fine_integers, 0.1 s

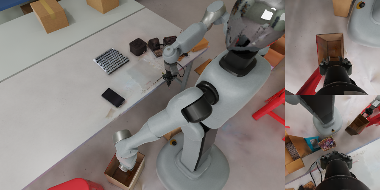R 336 -73 39, -3 -4 -100, 49 87 -5, 2. L 208 447 -367, 17 -5 -98, -95 -28 -15, 49. Camera -152 625 1105, 42 -39 -82, -68 -74 0
33551,-7291,3909,-7893,-30170,764,196,20846,44714,-36675,-24549,18406,-2521,4886

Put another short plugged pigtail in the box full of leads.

30571,-9170,-1748,-9255,-29499,847,84,20619,42872,-33656,-25251,18285,-3166,4964
